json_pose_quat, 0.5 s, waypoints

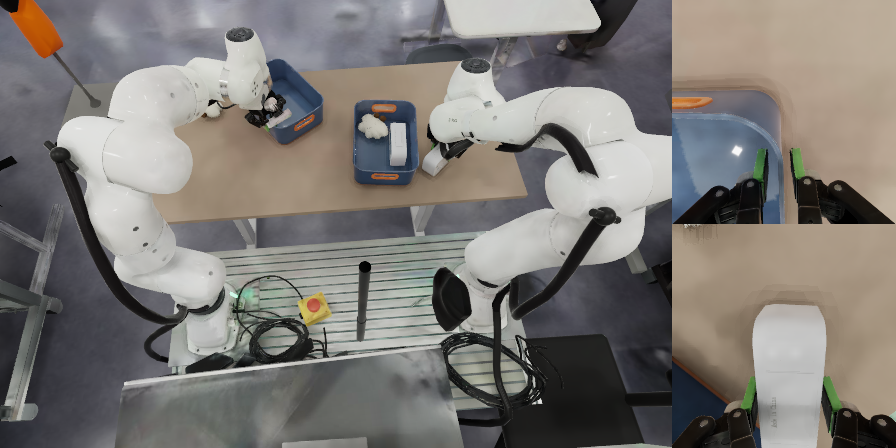R 386 -339 50, 0 0 -100, -74 -68 -1, 51. L 524 202 75, 3 -4 -100, -57 82 -5, 20. Camera -317 29 1047, 43 -1 -90, -7 -100 -2
{"right": {"position": [0.386, -0.339, 0.050], "rotation": [0.003, -0.916, 0.402, -0.001], "gripper": 0.051}, "left": {"position": [0.524, 0.202, 0.075], "rotation": [0.008, -0.299, 0.954, -0.026], "gripper": 0.020}}

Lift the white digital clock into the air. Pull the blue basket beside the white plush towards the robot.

{"right": {"position": [0.385, -0.340, 0.129], "rotation": [0.002, -0.916, 0.402, -0.002], "gripper": 0.007}, "left": {"position": [0.506, 0.203, 0.075], "rotation": [0.008, -0.299, 0.954, -0.025], "gripper": 0.000}}
